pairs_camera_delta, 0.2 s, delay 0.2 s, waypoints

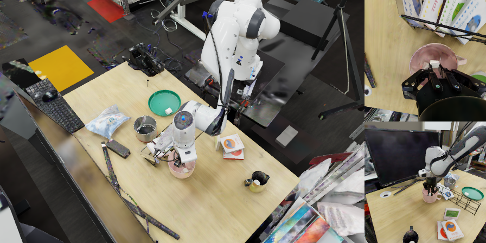R 9 186 1195, 1 56 83, 51 -72 48, 25. Camera 1150, 0 -57 -82

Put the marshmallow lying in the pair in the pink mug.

position x=+0 y=+10 z=+2 rotation rx=-1.0 ry=-0.5 rz=+0.3 grip=+8
